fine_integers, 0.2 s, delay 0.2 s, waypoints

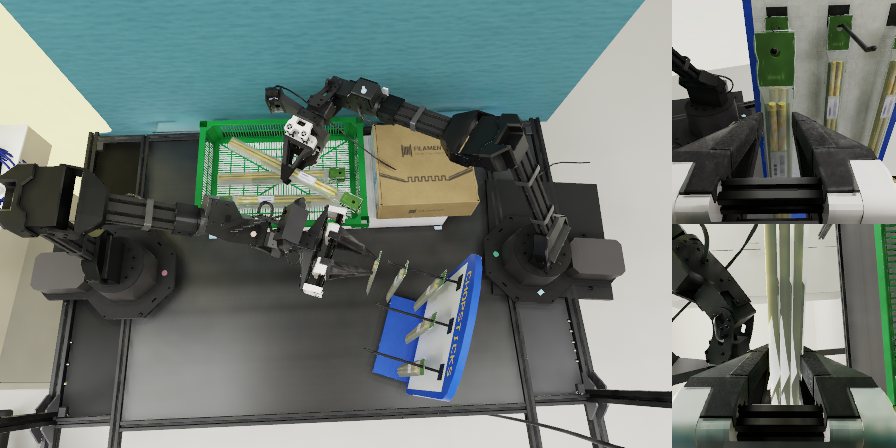R 128 83 232, -84 52 -13, 11 -8 -99, 15. L -65 -62 283, -32 -95 -1, -95 32 -1, 21. Camera -251 1 1032, 33 -1 -95, -4 -100 0
12750,8258,23190,-15431,-8519,7603,1506,-6541,-6191,28314,9594,-13617,9712,2102

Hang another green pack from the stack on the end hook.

12768,8282,23222,-15363,-8507,7632,1192,-6789,-7382,28314,9605,-13626,9793,0
